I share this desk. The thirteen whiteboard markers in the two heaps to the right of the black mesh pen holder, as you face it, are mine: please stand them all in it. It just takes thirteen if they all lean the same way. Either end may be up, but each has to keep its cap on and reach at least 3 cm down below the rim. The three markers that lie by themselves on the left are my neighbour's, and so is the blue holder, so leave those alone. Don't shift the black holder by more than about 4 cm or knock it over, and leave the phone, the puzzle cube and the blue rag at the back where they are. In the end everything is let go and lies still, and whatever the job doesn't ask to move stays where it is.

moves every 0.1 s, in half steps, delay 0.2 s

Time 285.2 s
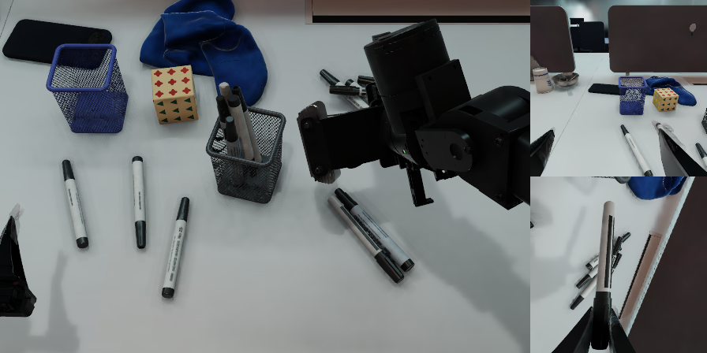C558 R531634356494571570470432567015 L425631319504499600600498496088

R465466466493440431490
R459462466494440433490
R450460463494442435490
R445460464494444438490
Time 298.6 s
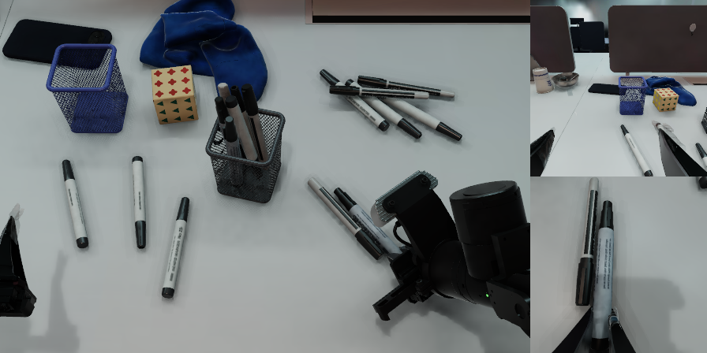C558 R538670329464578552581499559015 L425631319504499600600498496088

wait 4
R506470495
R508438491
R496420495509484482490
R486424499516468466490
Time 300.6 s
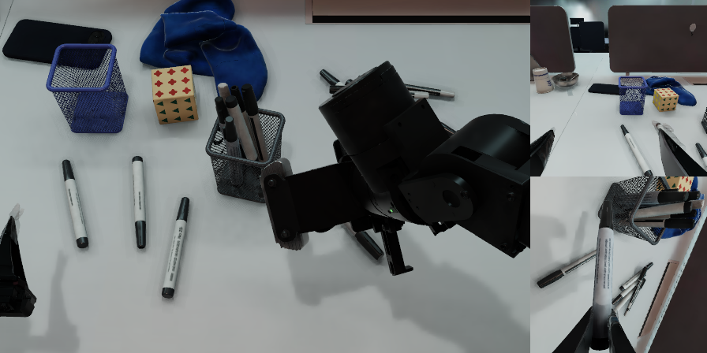C558 R520632334485580558471441575015 L425631319504499600600498496088

R474454513516442438490
R476456515517442435490
R474458513516442433490
R476460515516444433490
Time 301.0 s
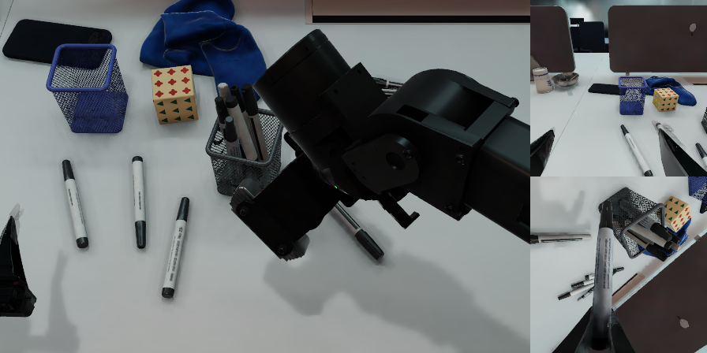C558 R512623337492578562427453550015 L425631319504499600600498496088

R477464513514446435490
R477468513512448436490
R485474510511458447490
R491480508509468457490
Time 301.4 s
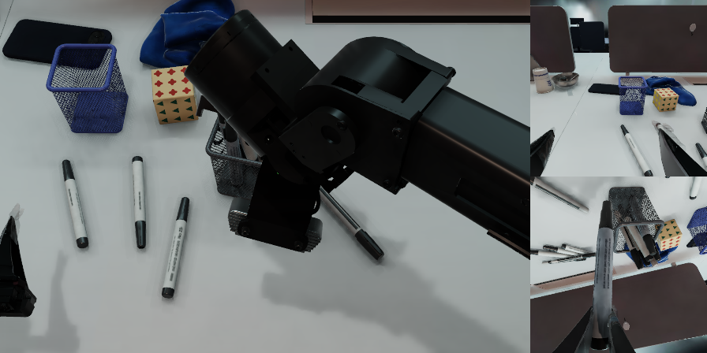C558 R505617339498575566403484515015 L425631319504499600600498496088

R499486506505484475490
R503492503504494486490
R507494502503498495490
R507494502
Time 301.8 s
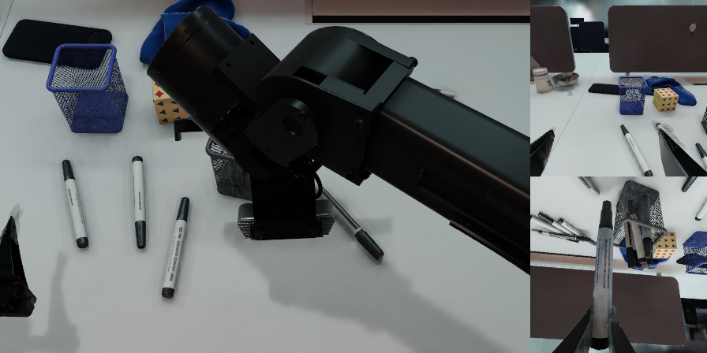C558 R502615340501573568400504497015 L425631319504499600600498496088

R505494503
R505490503
R506490501
R507490502
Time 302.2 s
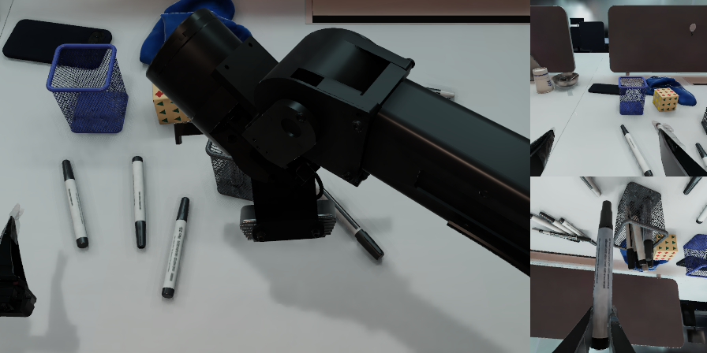C558 R502615340502573568400506496015 L425631319504499600600498496088

R507490502
R504490502
R504490502
R507490502
R507490502
R506492501
R506490501
R504490502
R506492501
R507492502
R506490501
R504490502
R507490502
R507490502
R506490501
R506490501
R507490502
R482492522505500496490
R460494543505500496490
R453502553503502495490
R462502551502502493490
R472498548503500495490
R480496545
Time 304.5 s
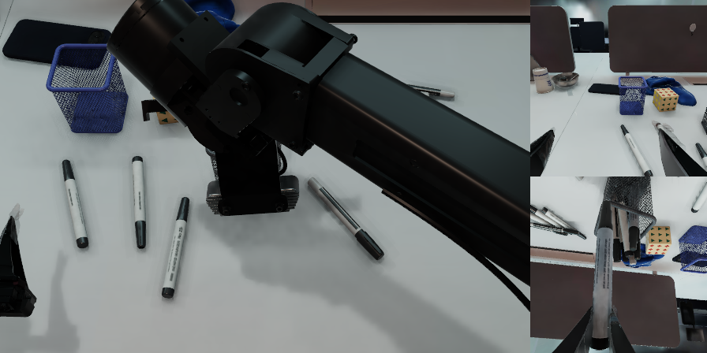C558 R494616348502572569400506496015 L425631319504499600600498496088

R486506537
R490518529
R495530517
R498536510
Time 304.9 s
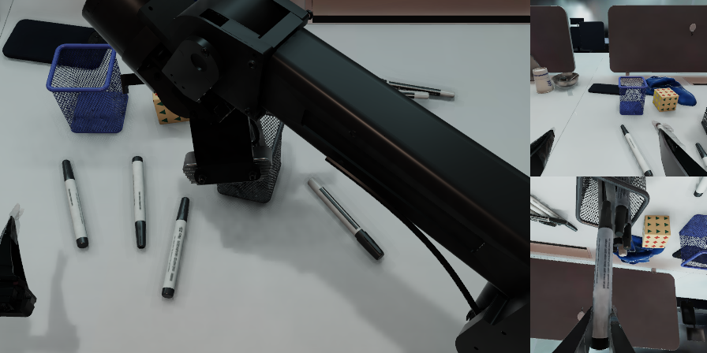C558 R489618356503572570400507497015 L425631319504499600600498496088

R499544506
R502540506
R499544506
R499550506
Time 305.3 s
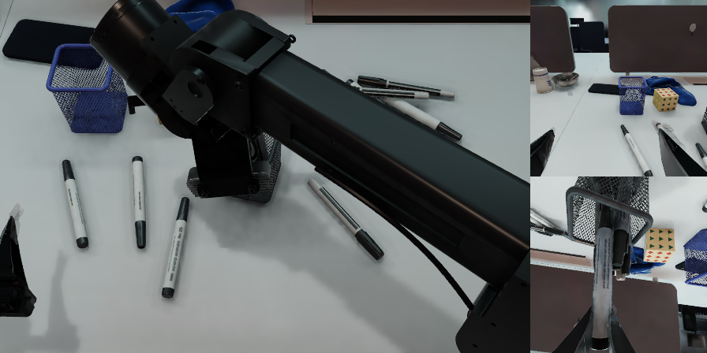C558 R489627357504572569400509497015 L425631319504499600600498496088

R499538506
R499530506
R499510506
R501494504
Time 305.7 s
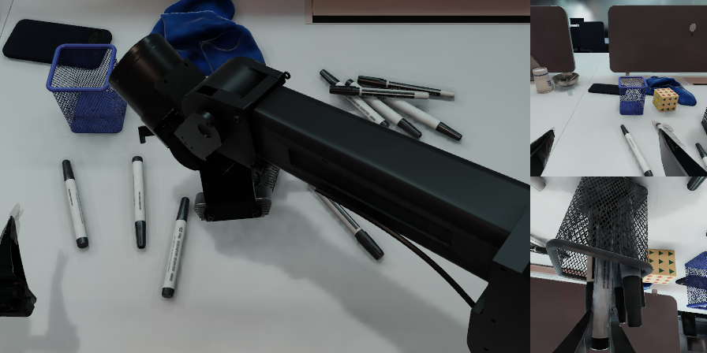C558 R489639357504573569400509496015 L425631319504499600600498496088

R501486504
R504486502
R504486502
R504486502
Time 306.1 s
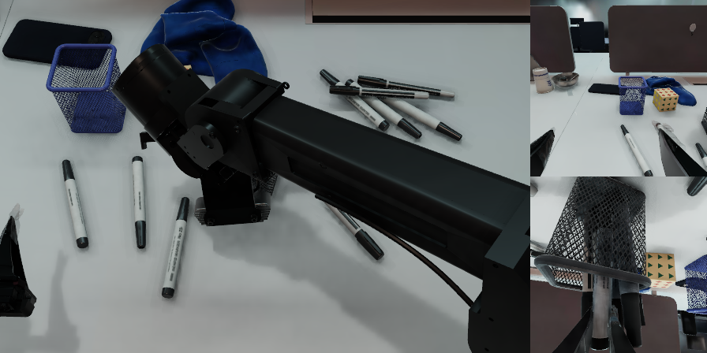C558 R489641358503572569400508496015 L425631319504499600600498496088

R504486502
R504486502
R501490502
R501496502
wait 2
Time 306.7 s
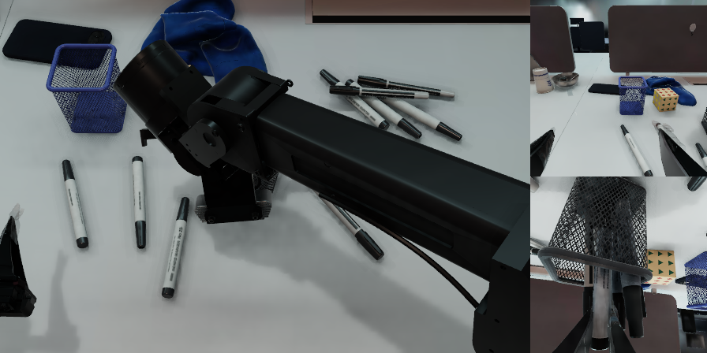C558 R489640358503572570400508496015 L425631319504499600600498496088

hold
R501498502502500499514
R501498502502502499509
R503498500502502499506
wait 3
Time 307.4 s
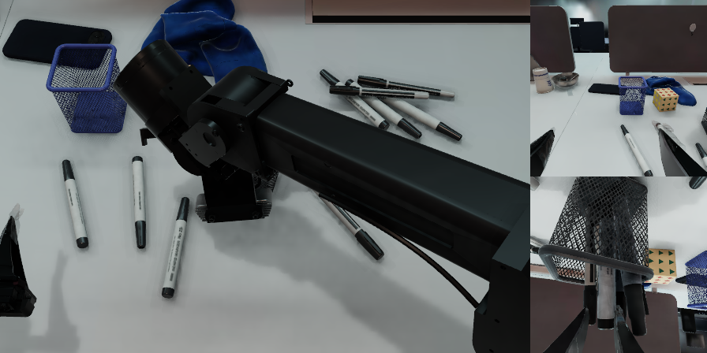C558 R489640358503571570400508496024 L425631319504499600600498496088

R501466494
R500434490
R514428473489506509500
R535444454480512516500
R561486471463524530500
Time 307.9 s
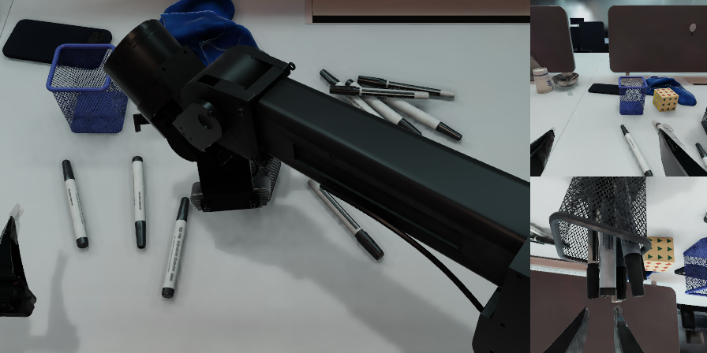C558 R489631357503571570400507497024 L425631319504499600600498496088

R577516497454532542500
R587538515450538546500
R579542515449540549500
R567542516452540552500
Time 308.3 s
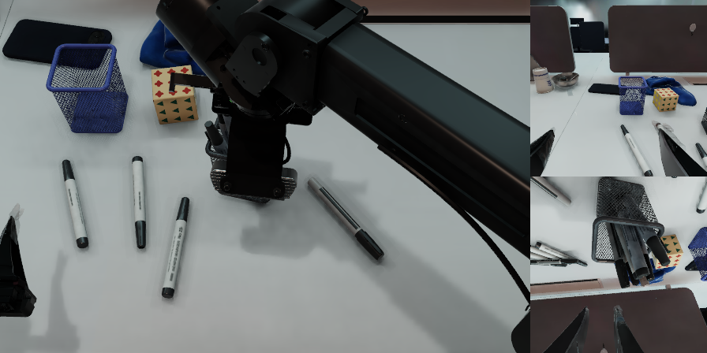C558 R501627355498584554402488514024 L425631319504499600600498496088

R562540516452540552500
R562540522453542551500
R557544526453542551500
R552548532453542553500
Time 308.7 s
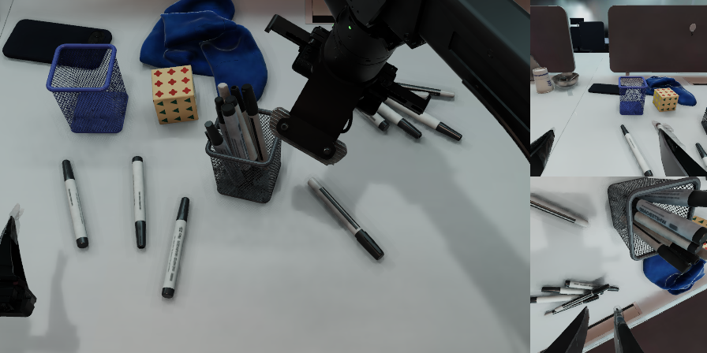C558 R518633361482593532417469546024 L425631319504499600600498496088

R549546535453544553500
R546544540456544554500
R541544541457544555500
R539542545459544557500
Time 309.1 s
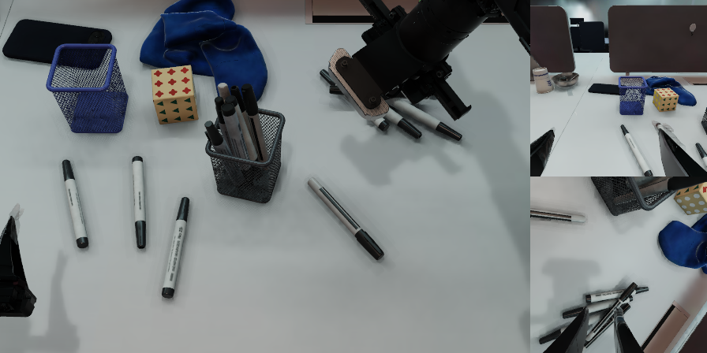C558 R531642370461591516446464576024 L425631319504499600600498496088

R539540548457544558500
R538538547459542557500
R535534544461540557500
R525524534469530548500
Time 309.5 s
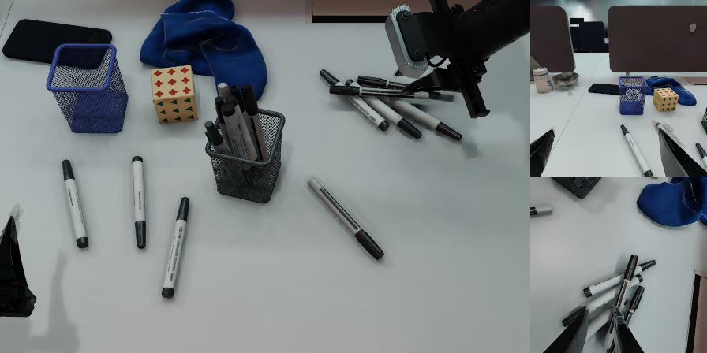C558 R542651381438578511483473595024 L425631319504499600600498496088

R516514526476524540500
R502502509485512525500
R490494500493504516500
R486492496496500511500
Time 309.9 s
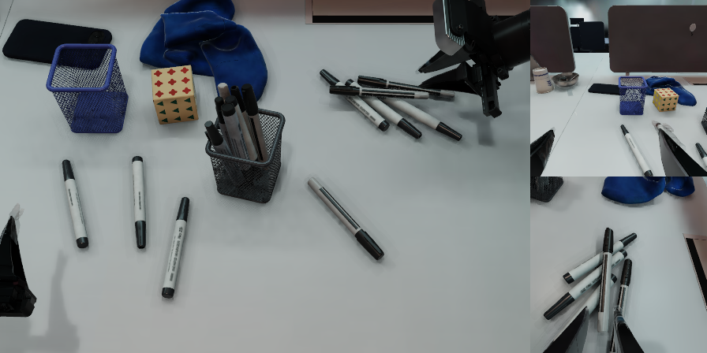C558 R551658388424564513507487599024 L425631319504499600600498496088

R487494497496500511500
R490494498498500510500
R490494498498500510500
R490496498496500508500
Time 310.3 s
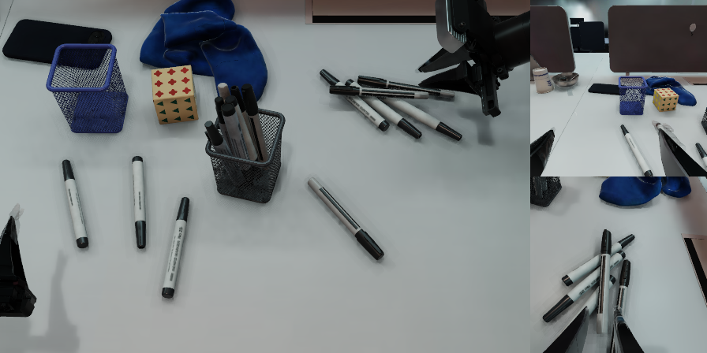C558 R550657388423563513508488599024 L425631319504499600600498496088

R490494498496500508500
R492494496496500508500
R491498495495500509500
R491500495495500509500
R491500495495500509500
